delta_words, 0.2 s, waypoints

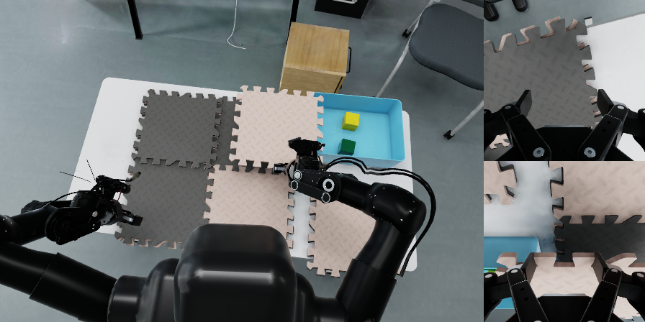R 184 1081 393, 3 91 41, -100 0 9, 72. L -341 1097 245, 6 98 17, -94 0 35, 84. Camera 1219, 2 93 36, 100 -2 0

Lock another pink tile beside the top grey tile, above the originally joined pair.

R left 48 up 1 away 17 ccw 1 close 13 L right 0 tipaway 0 open 1
